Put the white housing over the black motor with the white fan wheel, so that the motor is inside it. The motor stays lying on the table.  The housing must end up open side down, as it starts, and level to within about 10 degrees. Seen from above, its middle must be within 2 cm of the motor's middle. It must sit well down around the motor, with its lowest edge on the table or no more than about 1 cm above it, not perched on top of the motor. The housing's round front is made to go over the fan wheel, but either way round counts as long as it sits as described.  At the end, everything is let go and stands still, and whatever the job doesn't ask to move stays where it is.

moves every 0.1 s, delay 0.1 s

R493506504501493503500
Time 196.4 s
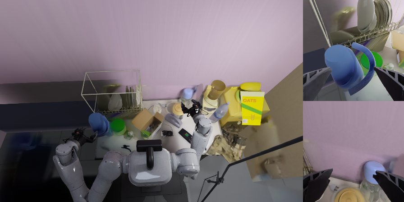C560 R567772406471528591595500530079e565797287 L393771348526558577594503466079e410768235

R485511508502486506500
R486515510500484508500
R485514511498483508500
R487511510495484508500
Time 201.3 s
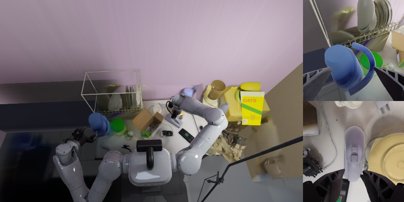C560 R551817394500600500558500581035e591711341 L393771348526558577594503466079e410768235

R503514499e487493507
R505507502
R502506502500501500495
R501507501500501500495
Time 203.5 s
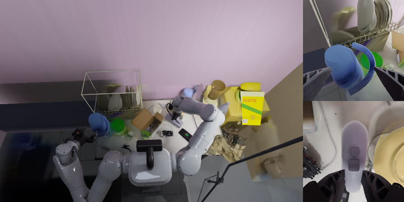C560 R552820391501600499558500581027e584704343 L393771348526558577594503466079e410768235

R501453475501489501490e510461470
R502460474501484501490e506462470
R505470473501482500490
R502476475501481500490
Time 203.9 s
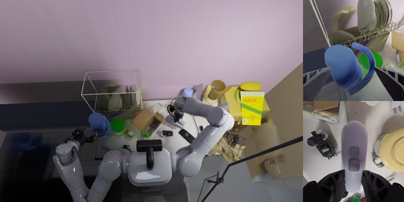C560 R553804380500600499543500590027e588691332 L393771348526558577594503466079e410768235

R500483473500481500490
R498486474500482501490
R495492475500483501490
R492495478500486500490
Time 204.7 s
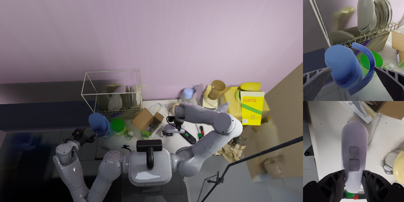C560 R549797364501600500503500600027e590682321 L393771348526558577594503466079e410768235

R492501494
R493501495500498500490
R493501496
R493501496499498501490
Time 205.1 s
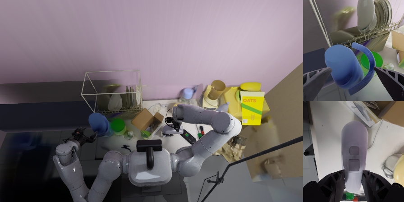C560 R546798363501600500501500600027e589682322 L393771348526558577594503466079e410768235

R493501496499497501490
R495500497
R497500498
R499500498
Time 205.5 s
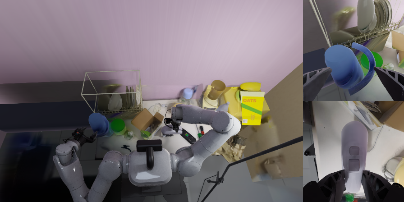C560 R545798362500600500499500600027e588682323 L393771348526558577594503466079e410768235

R499500498
hold
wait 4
R496511501
R492522501500501499490
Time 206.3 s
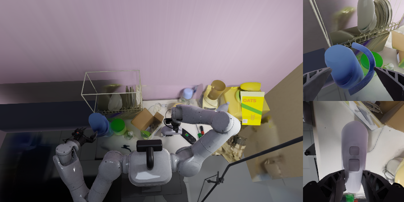C560 R544799362500600500498500600027e588683324 L393771348526558577594503466079e410768235

R492530498
R492531498
R495529498
R498526498
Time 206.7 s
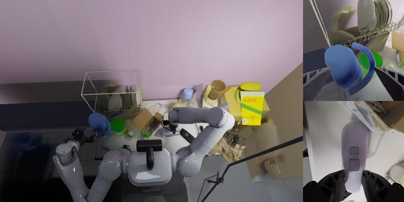C560 R541809362501600500499500600027e586688332 L393771348526558577594503466079e410768235

R499524498e500519514
R499521498e501518512
R499514499
R498511499
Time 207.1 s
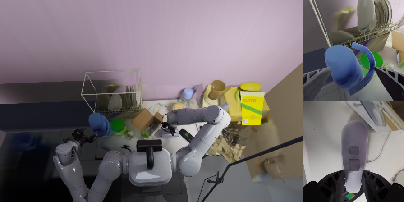C560 R540818362501600499499501600027e585694338 L393771348526558577594503466079e410768235

R496510501
R496510499
R497508500
R498507500
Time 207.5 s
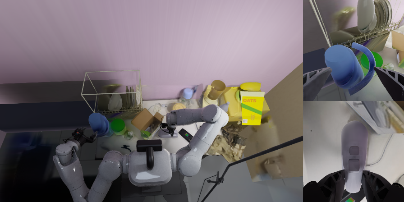C560 R539821362501600500499500600027e584697340 L393771348526558577594503466079e410768235

R499507500
R499507500
R499507500
R498506500
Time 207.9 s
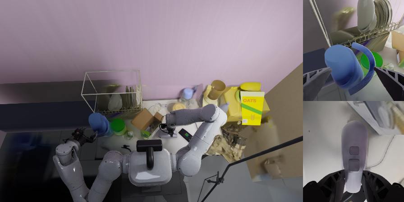C560 R538824362501600499499501600027e583699342 L393771348526558577594503466079e410768235

R499504500
hold
hold
hold
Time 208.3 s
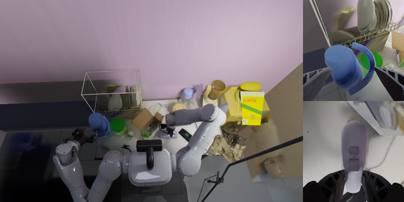C560 R538825362501600499499501600027e583700342 L393771348526558577594503466079e410768235

R500500500500500500518
R500500500500500500518
R500500500500500500515
hold
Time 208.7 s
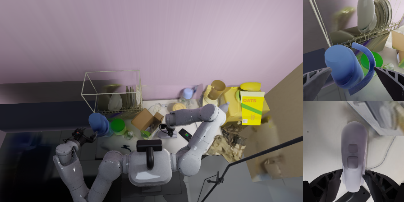C560 R538825362501600499499501600042e583700342 L393771348526558577594503466079e410768235

hold
hold
hold
R500488500500500500513
R500475500500500500513
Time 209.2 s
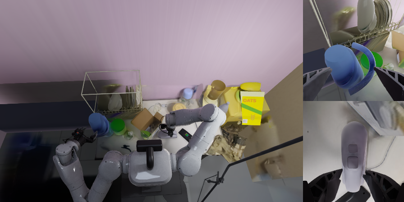C560 R538825362501600499499501600046e583699342 L393771348526558577594503466079e410768235

R500463501500500500507
R500457502
R500460503
R500466502
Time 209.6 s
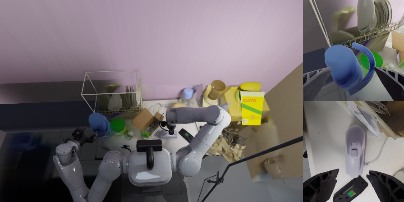C560 R538811362501600498499502600056e584691336 L393771348526558577594503466079e410768235

R501481501
R501493501
hold
hold
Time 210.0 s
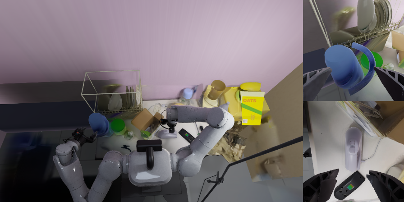C560 R538804363501600499499501600056e585687331 L393771348526558577594503466079e410768235

hold
hold
hold
hold
hold
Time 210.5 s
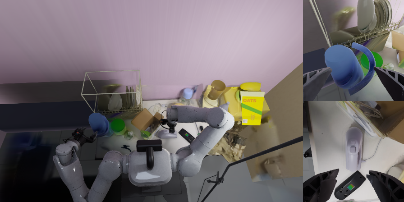C560 R538804362501600499499501600056e585687331 L393771348526558577594503466079e410768235

hold
hold
hold
hold
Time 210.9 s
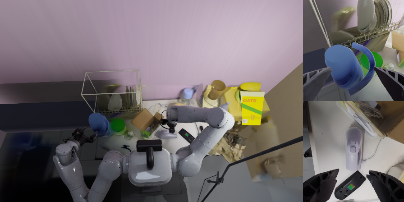C560 R538804362501600499499501600056e585687331 L393771348526558577594503466079e410768235

hold
hold
hold
hold
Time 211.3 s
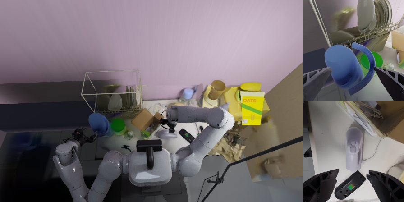C560 R538804362501600499499501600056e585687331 L393771348526558577594503466079e410768235

hold
hold
hold
hold
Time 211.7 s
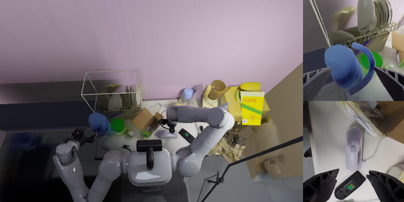C560 R538804362501600499499501600056e585687331 L393771348526558577594503466079e410768235

done
